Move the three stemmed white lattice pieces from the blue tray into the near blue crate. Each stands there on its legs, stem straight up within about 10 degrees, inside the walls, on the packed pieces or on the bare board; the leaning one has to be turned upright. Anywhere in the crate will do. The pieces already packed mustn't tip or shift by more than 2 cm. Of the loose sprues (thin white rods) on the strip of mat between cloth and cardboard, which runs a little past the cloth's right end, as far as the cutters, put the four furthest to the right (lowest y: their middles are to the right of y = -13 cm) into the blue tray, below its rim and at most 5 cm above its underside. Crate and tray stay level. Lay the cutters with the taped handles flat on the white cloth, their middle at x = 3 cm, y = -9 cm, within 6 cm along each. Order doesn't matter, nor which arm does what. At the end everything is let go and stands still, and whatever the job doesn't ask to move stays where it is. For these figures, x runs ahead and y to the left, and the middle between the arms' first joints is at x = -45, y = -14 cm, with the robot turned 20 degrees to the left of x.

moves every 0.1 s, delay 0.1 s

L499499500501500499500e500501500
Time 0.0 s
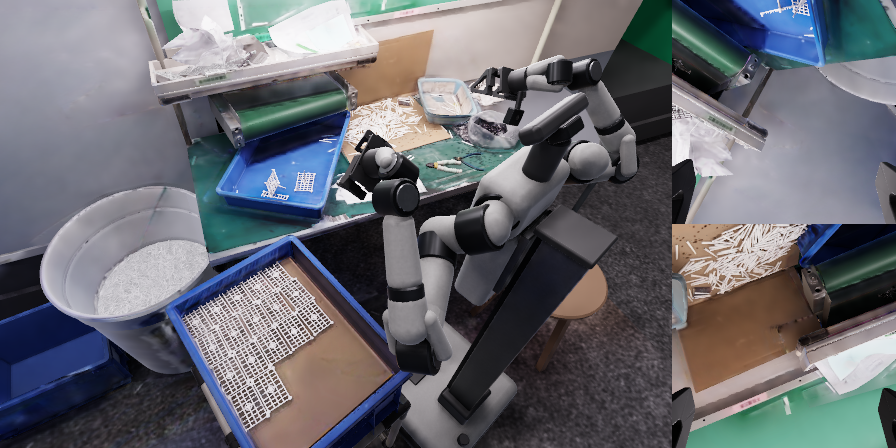C548 R599646502449561560414463464090e687674457 L505644419450562560456542421089e537674327

L497499502504500496500e500502501
L494496504508499493500e500504501
L491492506513499488500e500507502
L487488507517498485500e499509503
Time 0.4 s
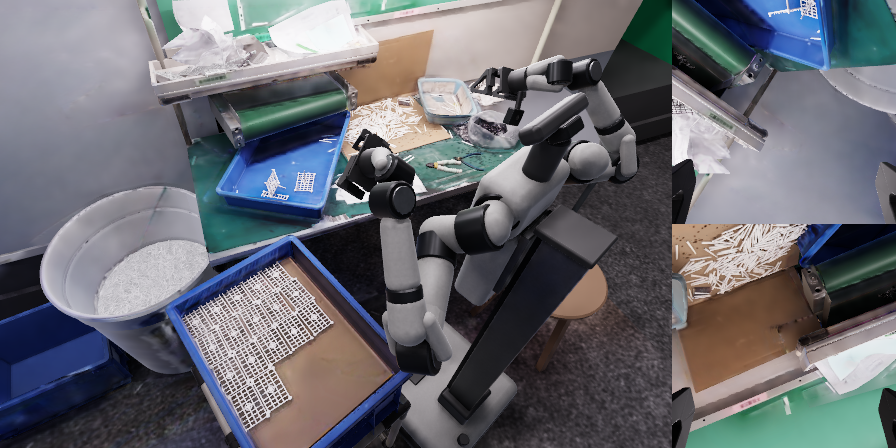C548 R599646502449561560414463464090e687674457 L503643420453561564460550423089e537675327

L481484506521497482500e499511505
L475480505525496481500e499514506
L469478504528495478500e499516507
L462477501531493477500e499518509
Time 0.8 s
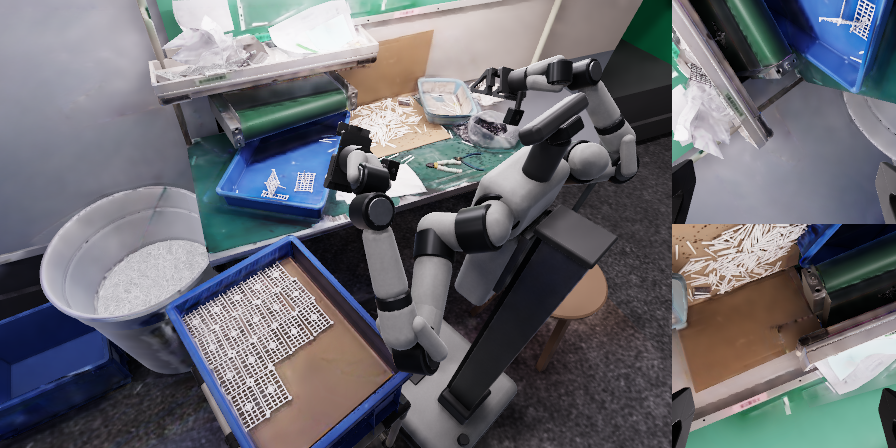C548 R599646502449561560414463464090e687674457 L495638423464550579479578442089e537680330

L455478498534492475500e499520512
L447481494535491474500e498521514
L440487491535489473500e497521517
L436495489535487472500e496522520
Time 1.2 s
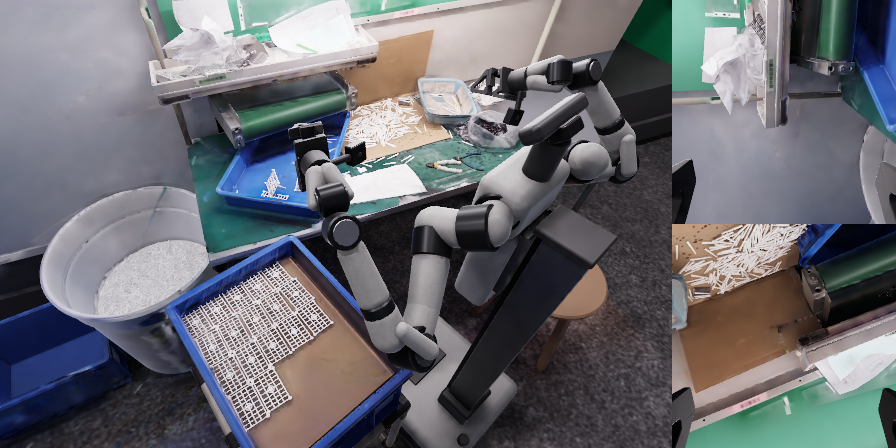C548 R599646502449561560414463464090e687674457 L476631423467521592517597484089e536687334

L434506489534486471500e496523523
L432519492532485469500e496522526
L435532498529485468500e495521529
L442544506526485468500e495520531
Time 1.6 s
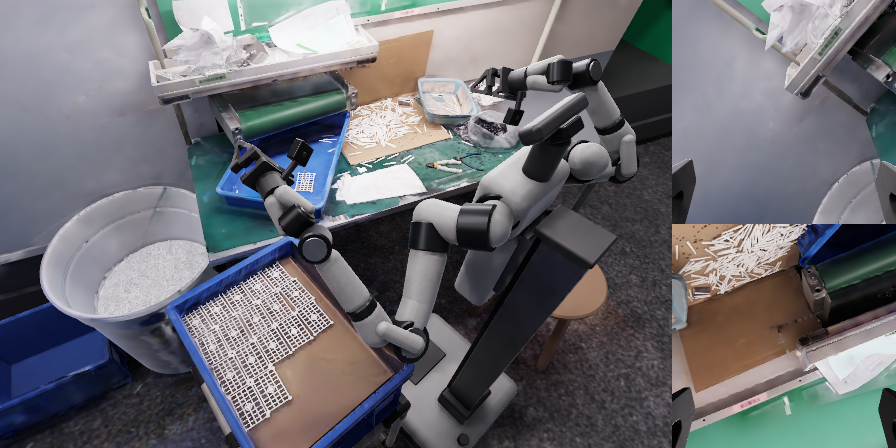C548 R599646502449561560414463464090e687674457 L450636420452496588554577533089e534696344

L451553516522486468500e495518534
L463561527517488468500e494516536
L476563538512490469500e494513538
L490563547507491470500e494510539
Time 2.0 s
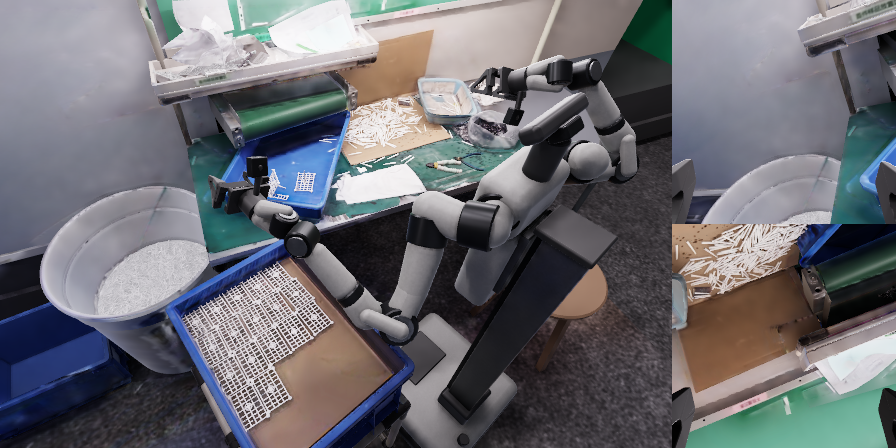C548 R599646502449561560414463464090e687674457 L432660428435499576571534561089e532703357

L504560555503494472500e495508539
L516554559499497475500e496505539
L526547559496499478500e497503538
L534538558494500482500e497500536
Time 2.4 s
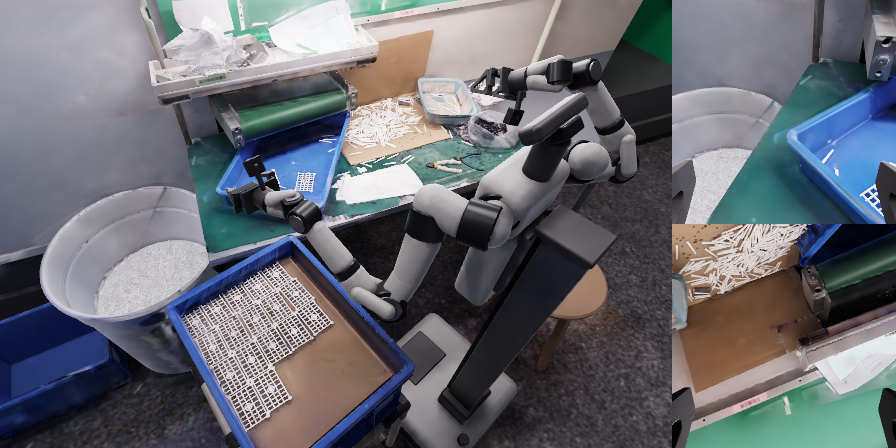C548 R599646502449561560414463464090e687674457 L435685451434524571574504567089e530706372

L540530555492502485500e498499534
L542524550491504488500e499497532
L542516543490505491500e499496529
L538511535490505494500e500496525
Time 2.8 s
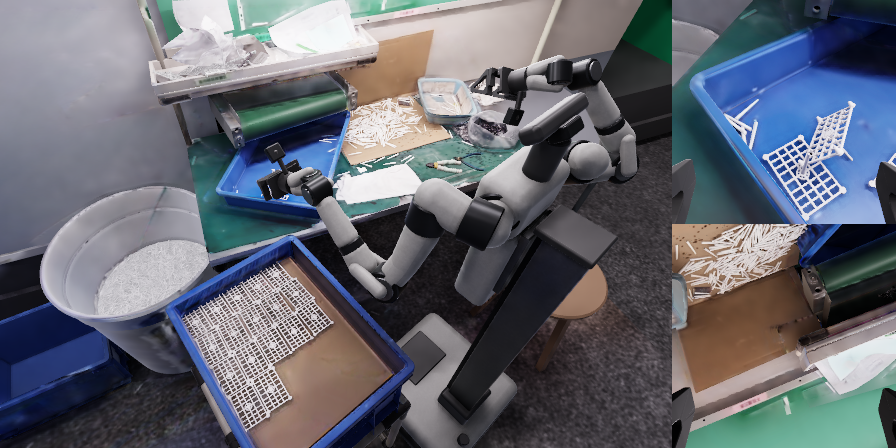C548 R599646502449561560414463464090e687674457 L451697472444545569577497564089e530706385

L533507528492504496500e500496521
L527505522493503498500e500496516
L521505515494503498500e500497511
L513503509497502499500e500498507
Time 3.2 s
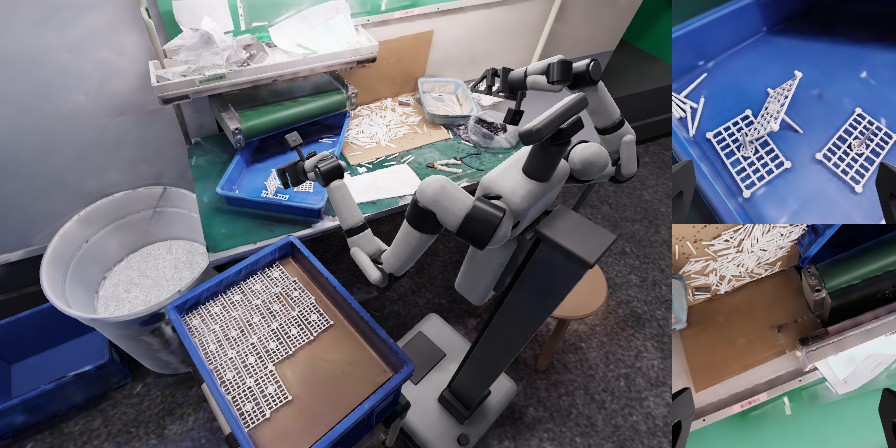C548 R599646502449561560414463464090e687674457 L464700483450555567580500560089e530704392

L505502504e500499503
L503503502
L502502502
L502502502
